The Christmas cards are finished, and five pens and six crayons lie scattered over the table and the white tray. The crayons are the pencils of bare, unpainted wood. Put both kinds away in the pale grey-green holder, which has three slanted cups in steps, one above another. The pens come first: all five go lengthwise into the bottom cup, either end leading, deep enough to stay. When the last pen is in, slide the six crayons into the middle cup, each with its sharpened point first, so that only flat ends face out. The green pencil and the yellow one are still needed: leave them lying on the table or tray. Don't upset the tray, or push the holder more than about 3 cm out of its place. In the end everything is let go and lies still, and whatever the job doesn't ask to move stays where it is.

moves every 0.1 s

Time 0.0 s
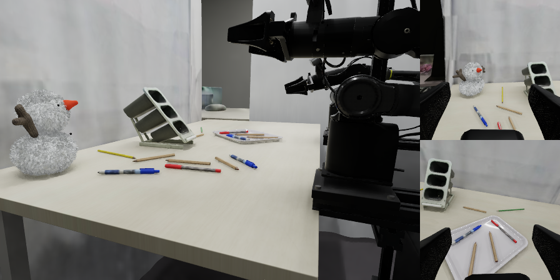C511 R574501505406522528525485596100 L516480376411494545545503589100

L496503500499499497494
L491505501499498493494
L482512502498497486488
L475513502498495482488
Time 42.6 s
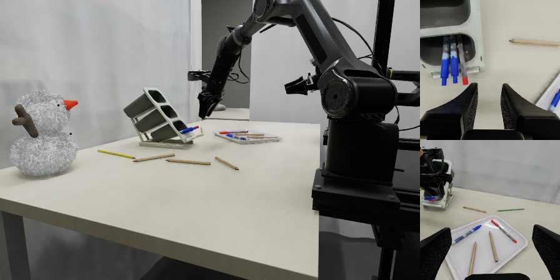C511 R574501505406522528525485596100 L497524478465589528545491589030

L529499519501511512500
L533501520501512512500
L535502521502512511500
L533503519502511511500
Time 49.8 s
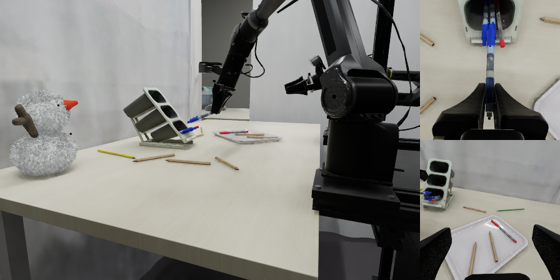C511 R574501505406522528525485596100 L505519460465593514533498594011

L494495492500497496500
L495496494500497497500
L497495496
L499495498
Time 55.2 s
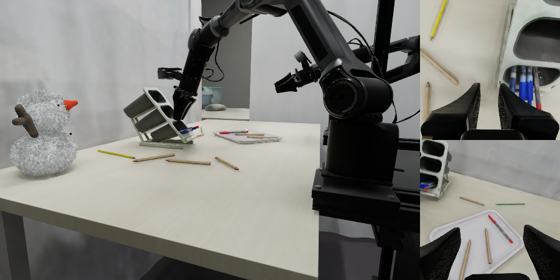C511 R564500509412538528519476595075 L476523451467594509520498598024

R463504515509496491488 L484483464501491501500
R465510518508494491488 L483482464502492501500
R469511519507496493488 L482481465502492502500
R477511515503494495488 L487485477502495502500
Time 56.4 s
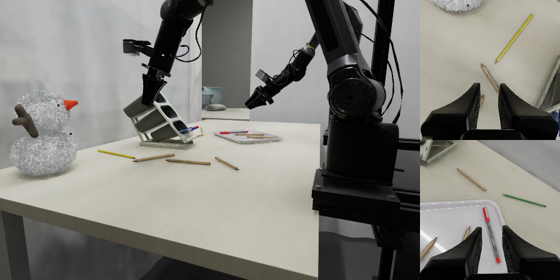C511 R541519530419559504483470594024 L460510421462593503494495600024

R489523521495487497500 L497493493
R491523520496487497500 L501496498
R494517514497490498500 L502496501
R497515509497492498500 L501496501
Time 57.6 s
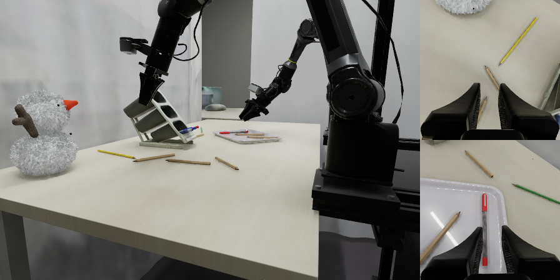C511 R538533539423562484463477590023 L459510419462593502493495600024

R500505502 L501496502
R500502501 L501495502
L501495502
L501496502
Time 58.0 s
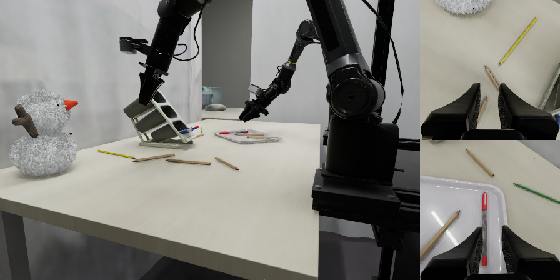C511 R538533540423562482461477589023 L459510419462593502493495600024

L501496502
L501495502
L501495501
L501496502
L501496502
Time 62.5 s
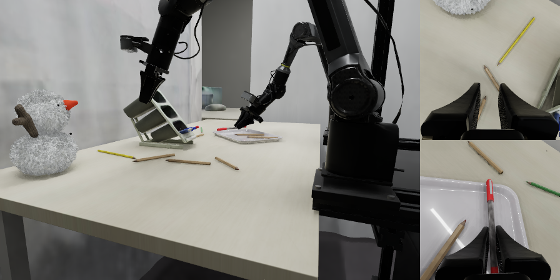C511 R530540531426566487464478591009 L459509419462593503494494600024

R479473462497516496500
R483478465497516497500
R485480466497516497500
R485479465497515497500
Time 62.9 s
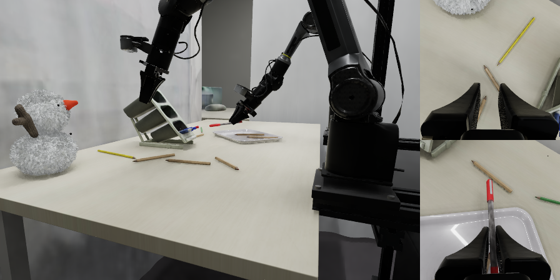C511 R524534518429570496477481595009 L459509419462593503494494600024

R486479464497515497500
R491484477497511498500
R488482478497511499500
R485478475497511500500
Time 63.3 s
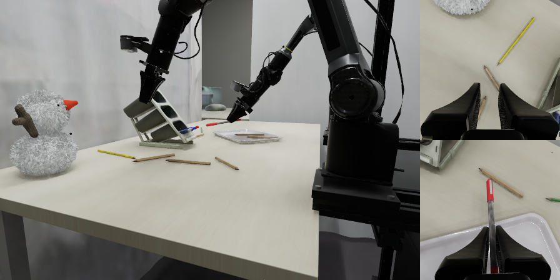C511 R521531508433574503487484598009 L459509419462593503494494600024

R482475468497511500500
R481474465496511500500
R482474464495512499500
R482475464495512498500
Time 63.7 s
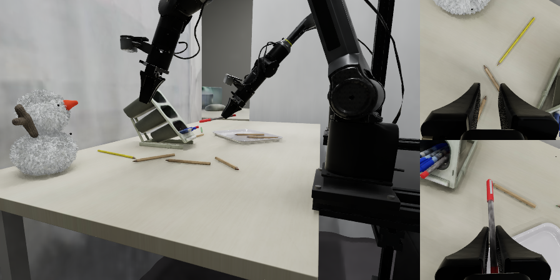C511 R515525497435576508496487599009 L459509419462593503494494600024

R484477463494512497500
R485480462493512495500
R487485462493512494500
R490489461493512492500
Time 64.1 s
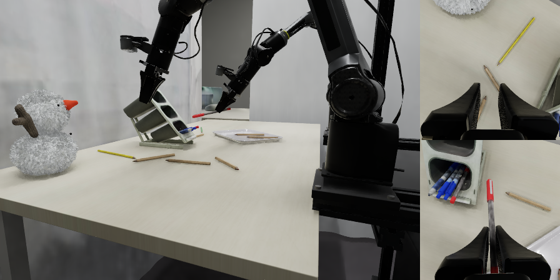C511 R509520484441580511508492599009 L459509419462593503494494600024

R492491462494511492500
R494493466494510492500
R495494472495509493500
R496496477495508494500
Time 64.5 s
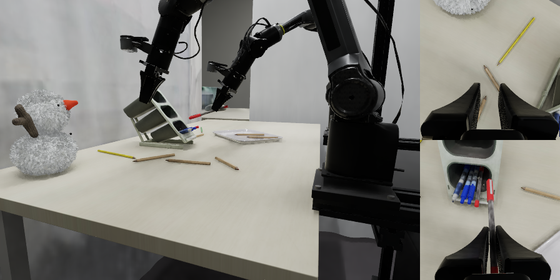C511 R506518473449585512517496598009 L459509419462593503494494600024

R496498482496506495500
R497499485497505496500
R497498488497504497500
R497497489497503497500
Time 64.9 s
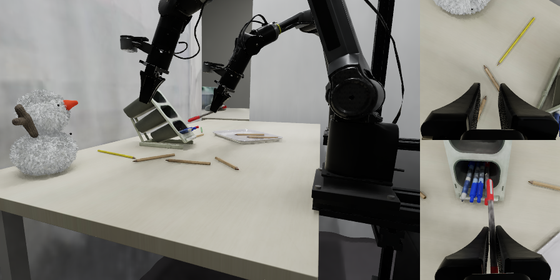C511 R505519469454588513522497598009 L459509419462593503494494600024

R497497490497503498500
R497497490498503498500
R497497490498503498500
R497497492498502499500
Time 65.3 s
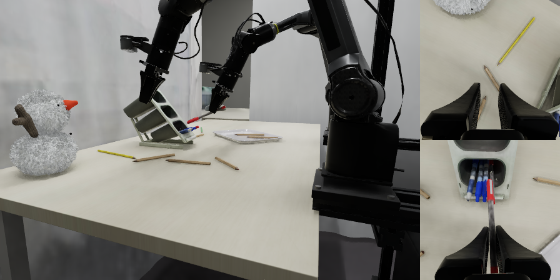C511 R504519466457589512524498597009 L459509419462593503494494600024

R498497495
R499496497
R499496498
R499496498
R499496498
R499495498
R499495498
R499496498
R499496498
R499495498
R499495498
R499496498
R499496498
R491501498
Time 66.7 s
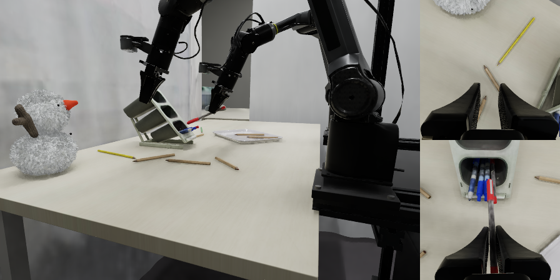C511 R504520465458590512524498597009 L459509419462593503494494600024

R484506498
R473511502
R466512506
R473506507
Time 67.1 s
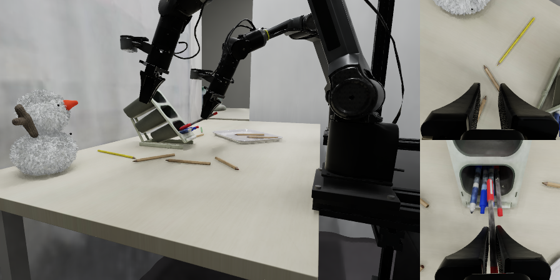C511 R496525466458590512525499597009 L459509419462593503494494600024

R475505507
R476504506
R475505505
R480504506
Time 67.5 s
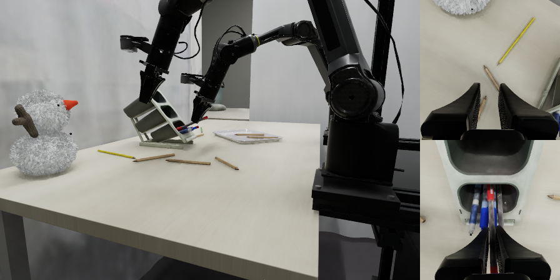C511 R489528467458590512525499597009 L459509419462593503494494600024

R484502506
R486500505
R487498504
R489498504
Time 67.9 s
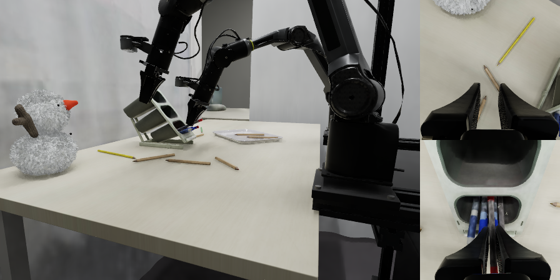C511 R485530468458590512525499597009 L459509419462593503494494600024

R490497504
R490497504
R489497504
R492497503
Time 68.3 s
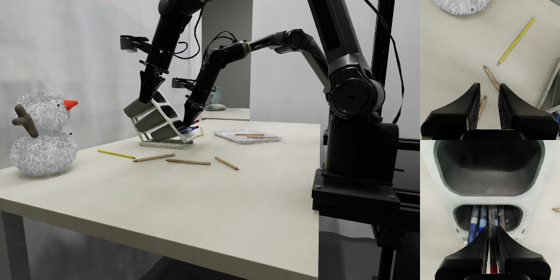C511 R482531469458590512525499597009 L459509419462593503494494600024

R495496503499500502516
R497495502499500502516
R497495502499500502511
R497494502
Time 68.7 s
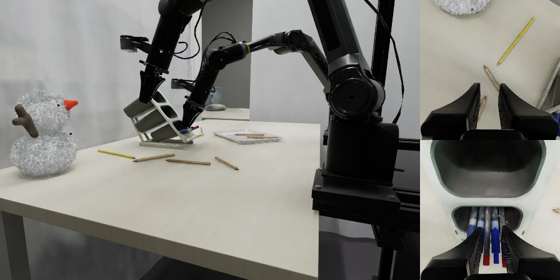C511 R482531469458590512525499597024 L459509419462593503494494600024

R497494501
R497494501
R497493501
R497493502
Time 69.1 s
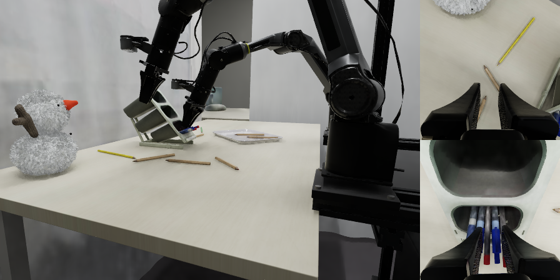C511 R482532469458590512525499597024 L459509419462593503494494600024

R496493501
R496493501
R496492501
R496492501
R496492501
R496492501
R497493501
R497493501
R497493501
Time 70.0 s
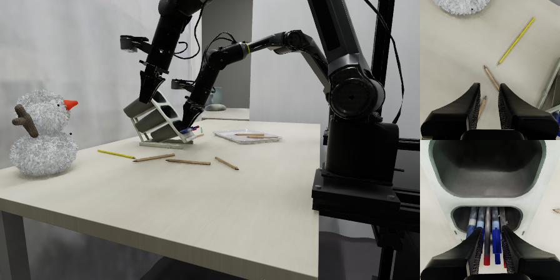C511 R482532469458590512525499597024 L459509419462593503494494600024

R497493501
R497493501
R497493501
R503486506 L501504502499497499500
R508478511 L503508505499494499500
R511475524 L506514508499490498500
R509474534499500503500 L509521508497487498500
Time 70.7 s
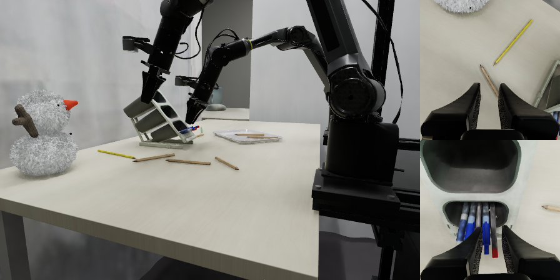C511 R486528474459590512525499597024 L460510422462592503488492599024

R509477541499500503500 L509525507496486497500
R505483529 L507519503496489498500
R506485528499500503500 L507519503496489498507
R509485531499499503500 L508521504496488498507
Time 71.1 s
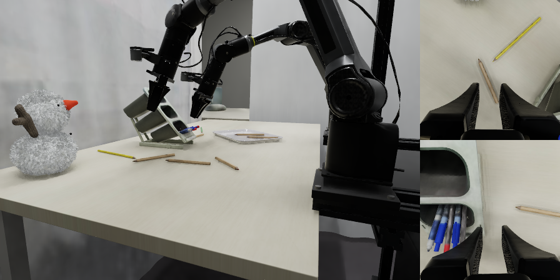C511 R489525485458590511526500597024 L462515425462593498477493597028

R512484535499499503500 L510525506496487498500
R507486528499500503500 L508520503496490498500
R508486528499500504500 L508520503496490498500
R511485531500500505500 L509521504496488498500
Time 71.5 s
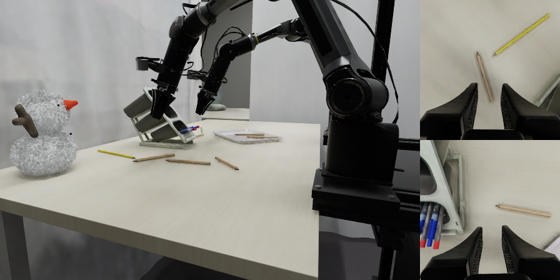C511 R493523495458590511526500597024 L464520428464593493466494594030

R514484535500499505500 L510525505496486499500
R508486527500500505500 L509520502496490499500
R508486528500500505500 L508519502495490499500
R510486529500500506500 L508518501495489499500
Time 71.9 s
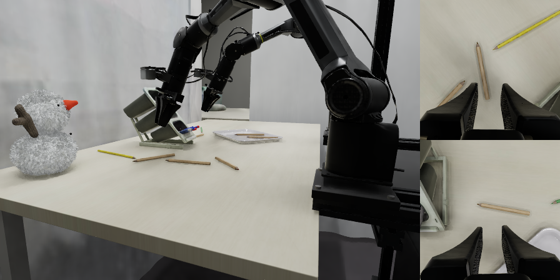C511 R498521505456589511526501597024 L466525431465593489456494589030

R512486531500500506500 L509519502495488499500
R509487528501501506500 L509517500496490499500
R507487523501501506500 L507516498496491499500
R505488519501500506500 L506515497496493499500
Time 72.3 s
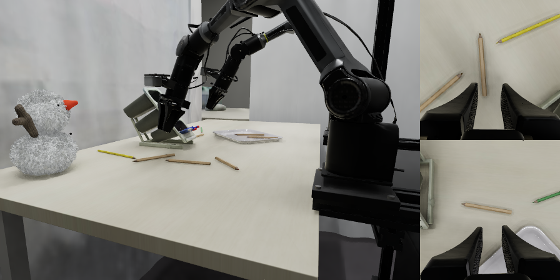C511 R502519513453587512527501596024 L468530432467593485447495585030

R504489516501500506500 L505515496495494499500
R503489514501500505500 L505514496495495499500
R502490511501501505500 L505512495495495499500
R502490510501501504500 L505510495495496500500
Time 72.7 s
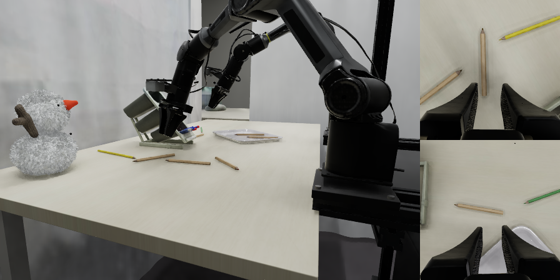C511 R504518518451586513527501596024 L469533433468593482443496582030

R502490509500501504500 L505510495495496500500
R502490510500500504500 L504510495495496499500
R502490509501500504500 L504511494495496499500
R500490506501500504500 L504509494496497499500
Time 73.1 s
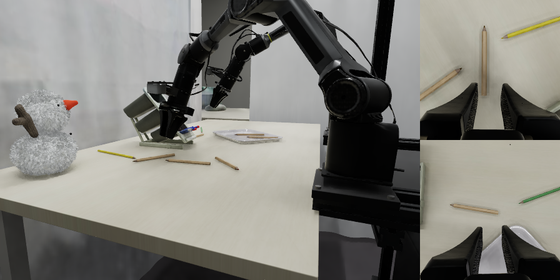C511 R505518520450585513527501596024 L470534433468593481441496581030

R499491504501500504500 L504507494496498499500
R498491503500500503500 L503505494496499499500
R498492502500500503500 L503505493496499499500
R498492501500501503500 L503505494496499499500
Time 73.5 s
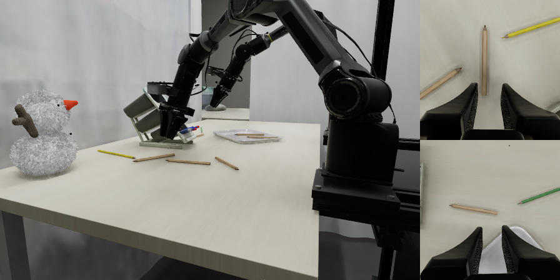C511 R505518520449585513527501596024 L470534433468593481440496580030

R498492501 L503506494496499499500
R498492501 L503505494496499499500
R498492501 L503505494496499499500
R498492501 L503505494496499499500
R499493501 L503505493496499499500
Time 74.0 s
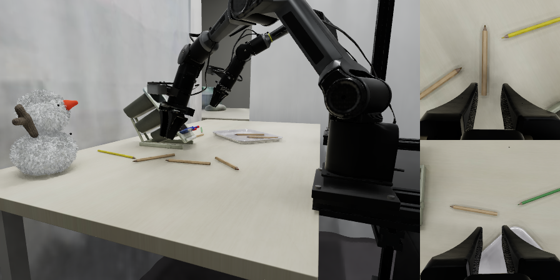C511 R505517520449585513527501596024 L470534433468593481440496580030

R499494501 L503505494496499499500
R499494501 L503505494496499499500
R499495501 L503505495496499499500
R499495501 L502504495497499500500
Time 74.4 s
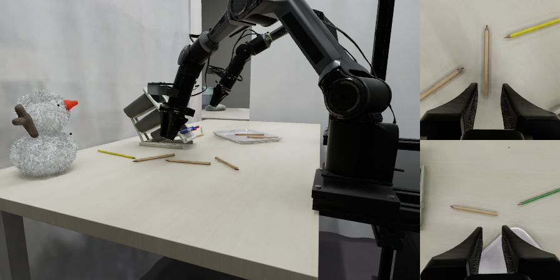C511 R505517520449585513527501596024 L470535433469593480440497580030

R499495501 L502504496
R499495501 L502503496
R499495501 L502503496
R499495501 L502503496
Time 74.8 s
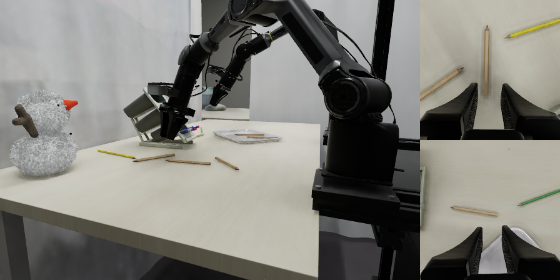C511 R505516521448584514527501596024 L470535433468593479440497580030

R499497501 L502503496
L502503496
L502503496
L502503496
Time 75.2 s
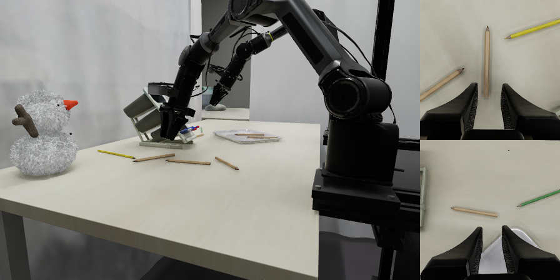C511 R505516521447584514527501596024 L470535432468592479440498580030

L502503497
L502502498
L501502498
L501502498
L501502498
L501502498
L501502498
L501502498
L501501498
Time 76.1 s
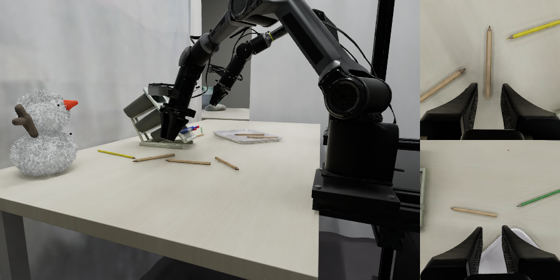C511 R505516521447584514528502596024 L470535432468592478440499580030

hold
hold
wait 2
L500509500
L499519500
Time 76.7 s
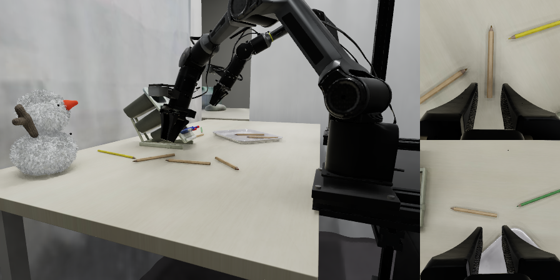C511 R505516521447584514528502596024 L471537431469592476439500579030

L499526500
L498530502
L497526504
L497521505
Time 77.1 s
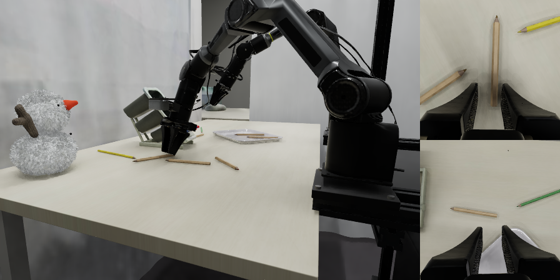C511 R505516521447584514528502596024 L471546430470592475439501579030

L497515505
L497511504
L497506504502501501494
L498504504502501501494
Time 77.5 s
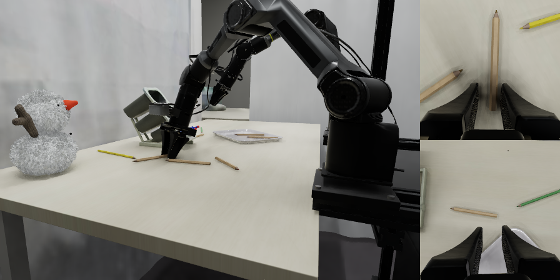C511 R505516521447584514528502596024 L471548430469592476439500579027

L498504504501501500488
L499503503501500500488
L499503503501500500488
L499503502501500500491
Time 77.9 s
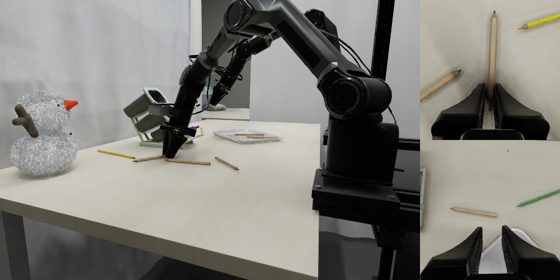C511 R505516521447584514528502596024 L471548430469592476439500579010

L499503503501501500493
L499503503501501500495
L499503503501501500495
L499503503501500500495
L499503503501500500504
L500493502502501499500
L500483500502501497500
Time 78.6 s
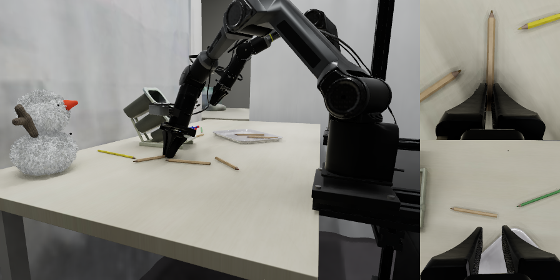C511 R505516521447584514528502596024 L471548430469592476439501580007

L504474497505503492500
L509465495508505486500
L512461499513508486500
L515461504515510487500
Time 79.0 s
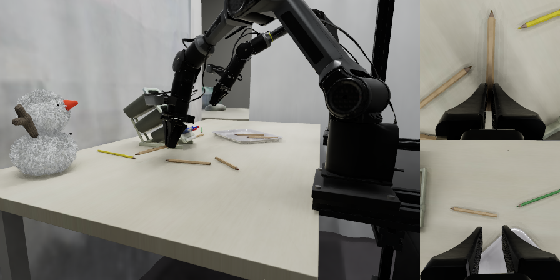C511 R505516521447584514528502596024 L473539429480597484444502583007

L520462514517512491500
L522462521519514494500
L524461528520514498500
L524460533521514501500
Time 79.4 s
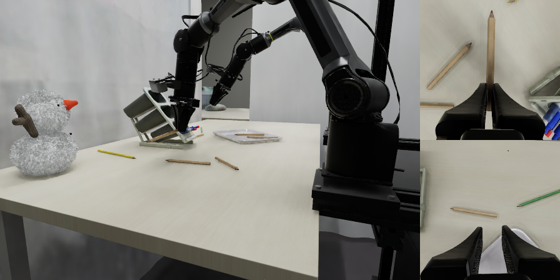C511 R505516521447584514528502596024 L481528434488599502455492589007

L524461537522514503500
L525461539522514503500
L524463541522515503500
L522464542522515503500
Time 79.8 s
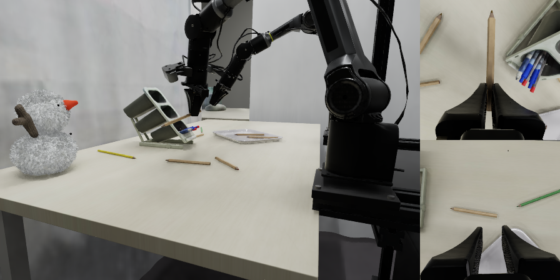C511 R505516521447584514528502596024 L490518444489596524469473591007

L518467543521515501500
L515470541520514500500
L509476531515511501500
L504477529515510501500
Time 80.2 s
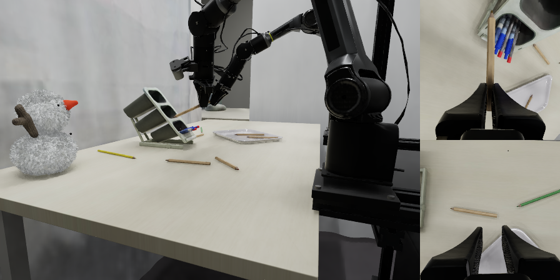C511 R505516521447584514528502596024 L495513454497591540481460590007

L500479528514509501500
L499480528513508501500
L498485523511506500500
L496489518509505500500
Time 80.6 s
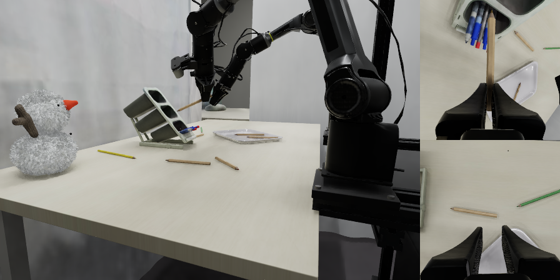C511 R505516521447584514528502596024 L497509461501587550488451586007

L495491515508505500500
L494491513507505500500
L494492513507504500500
L495492512507504500500
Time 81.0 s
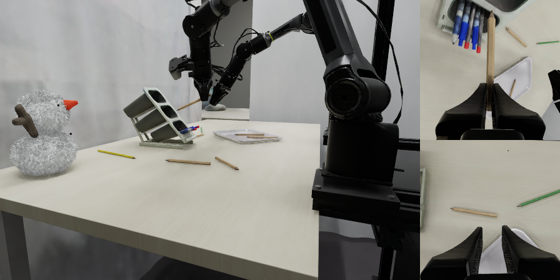C511 R505516521447584514528502596024 L496509465505584554492446584007

L495492512507504500500
L495491510506503500500
L496491507505502500500
L497492505503501500500
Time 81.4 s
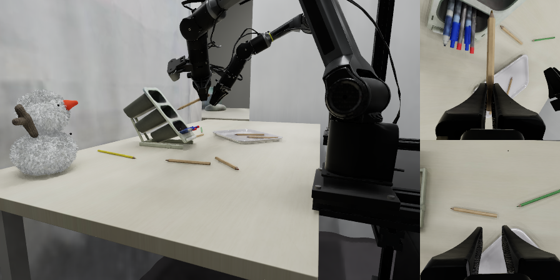C511 R505516521447584514528502596024 L495509467507582556494444583007

L497492504503500500500
L497493503
L497493503
L497493503
L497493503
L497493503
L497493503
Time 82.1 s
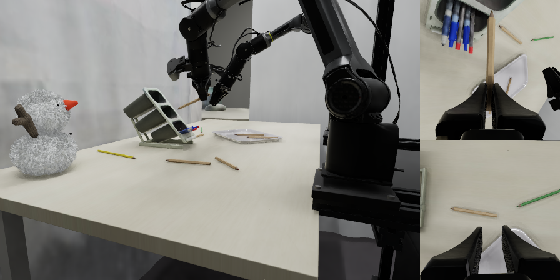C511 R505516521447584514528502596024 L495508467507582557494443582008

L498494502
L498496501
L499497501
L499497501
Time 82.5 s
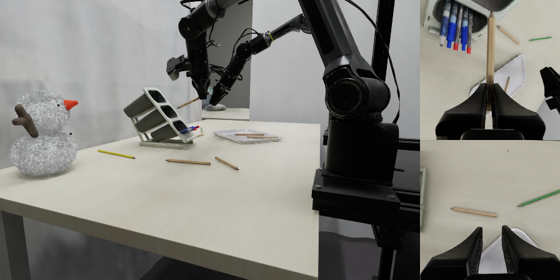C511 R505516521447584514528502596024 L495507468507581558494442582008

L499498501
L499497501
L499498501
L499498501
L500498501
L500498501
L500498500
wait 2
L492504502
L485510503
L475517505
L470521506
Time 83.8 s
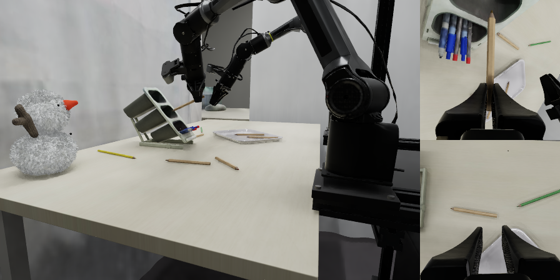C511 R505516521447584514528502596024 L489511469507581559494442581008

L478515504
L481513504
L483510505
L483510505
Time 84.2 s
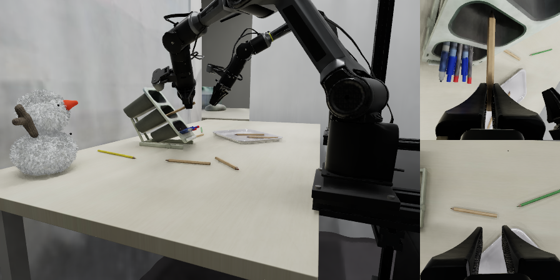C511 R505516521447584514528502596024 L482516471507581559494442581008

L485510503
L487508502
L490506502
L491505502
